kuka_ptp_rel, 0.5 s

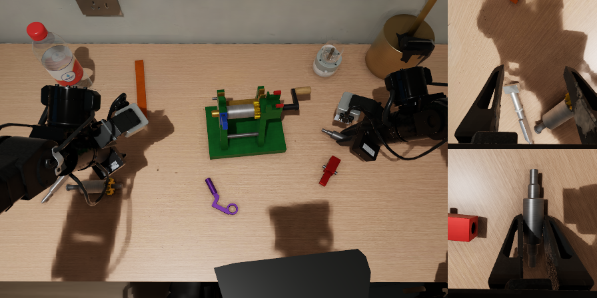R joints 5 109 -57 12 23 -48, 360 -235 14, 27 42 -87, 84 -55 -1, 18. L joints -14 100 -63 17 4 49, 372 238 87, 46 -11 -88, -80 -48 -35, 55. Camera 100 56 683, 37 -4 -93, -12 -99 0

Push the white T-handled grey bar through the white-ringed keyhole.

R: GRIP(0.0)
L: PTP_REL {A1 0.03, A2 8.06, A3 -14.40, A4 19.44, A5 11.63, A6 -11.99}
L: GRIP(57.1)
